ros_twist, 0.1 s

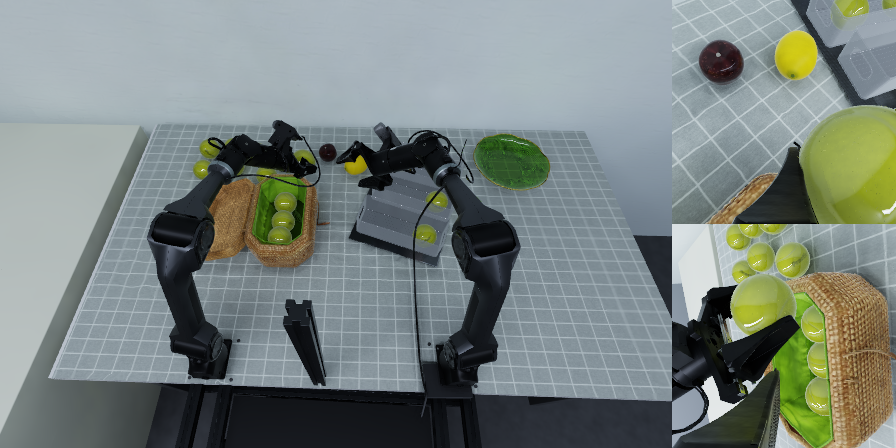R 426 -38 222, 21 76 -62, -13 -60 -79, 91. L 479 94 186, 42 -60 -68, -68 -71 20, 61. Camera -166 -21 934, 52 2 -86, 3 -100 -1

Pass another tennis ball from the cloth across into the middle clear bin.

right_twist: {linear: {x: -0.011, y: 0.014, z: 0.013}, angular: {x: 0.09, y: 0.03, z: 0.00}}
right_gripper: {position: 0.092}
left_twist: {linear: {x: -0.129, y: -0.084, z: 0.001}, angular: {x: -0.37, y: -0.09, z: -0.22}}
left_gripper: {position: 0.030}
